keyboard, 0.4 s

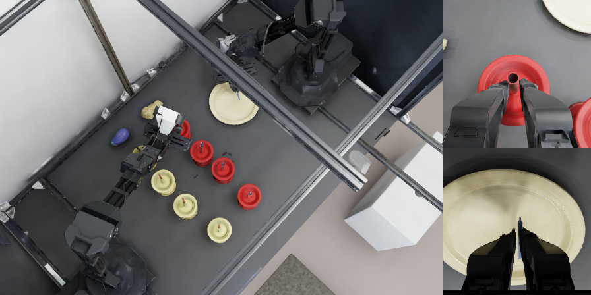R 45 1422 640, 5 99 -16, 97 0 26, 3. L -152 1358 473, 26 72 64, 93 0 -38, 10. Camera 1462, 0 96 29, 100 0 0

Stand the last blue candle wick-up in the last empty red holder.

R> a63 r38 w20 i12 q19 j24 x3 L> x10
